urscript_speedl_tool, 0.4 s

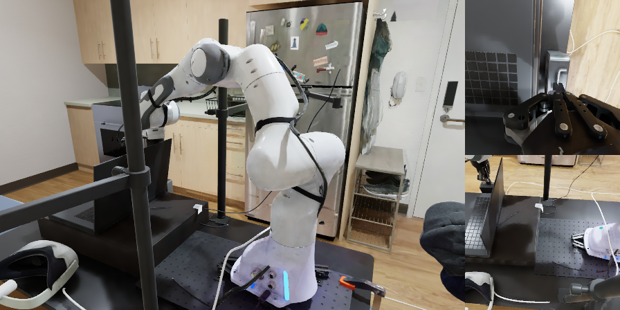R -316 447 1150, 0 100 -1, 44 1 90, 3. Camera 574, 0 30 95, 100 0 0

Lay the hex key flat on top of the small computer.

speedl(in_tool([0.001, -0.002, 0.015, 0.00, 0.00, 0.00]), a=5)
rq_move(254)
